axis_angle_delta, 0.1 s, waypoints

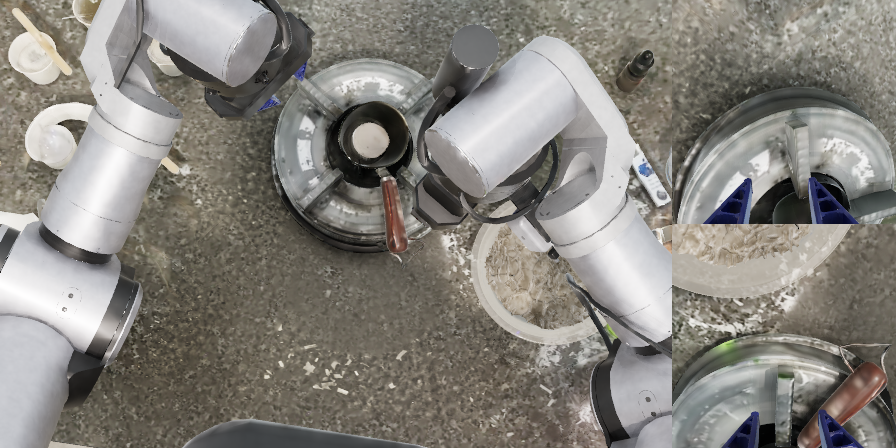R 423 -102 132, 3 1 -100, -84 54 -2, 34. L 520 84 135, 25 -15 -96, 74 -61 29, 34. Camera 140 -26 1048, 25 4 -97, 14 -99 0

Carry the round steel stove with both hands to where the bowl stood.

right position: 1.0 1.3 0.3; rotation: -0.08 0.36 -0.93 4.4; gripper: 3.3
left position: 1.2 -0.9 -0.3; rotation: -0.16 0.69 0.70 4.5; gripper: 3.0
